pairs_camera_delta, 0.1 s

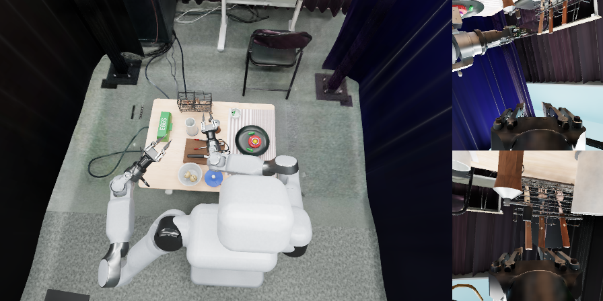R -109 -207 1314, -20 -91 36, -97 22 3, 30. L -270 -56 1093, 68 -73 8, -73 -68 2, 32. Camera 1351, 1 -35 -94

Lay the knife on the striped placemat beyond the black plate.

R: position x=-6 y=-19 z=+6 rotation rx=+0.3 ry=-0.5 rz=-0.4 grip=+1 | L: position x=+0 y=+0 z=+0 grip=+1
